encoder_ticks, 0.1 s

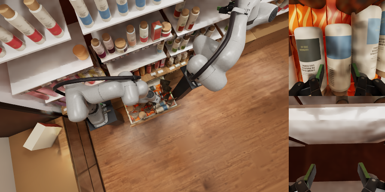R joints -55 -75 -17 -173 41 122 102, 246 -680 393, 85 0 -53, -1 100 -1, 91. L joints -99 75 2 -105 6 189 -13, -65 -53 -297, 0 -15 -99, -100 -1 0, 63. Camera -318 148 1120, 23 -9 -97, -38 -92 -1
1417,1193,1859,80,2514,3433,3211,91,925,2902,2076,850,2121,4199,1898,63

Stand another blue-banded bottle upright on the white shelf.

1417,1193,1859,80,2514,3433,3211,91,961,2906,2072,857,2144,4193,1917,66
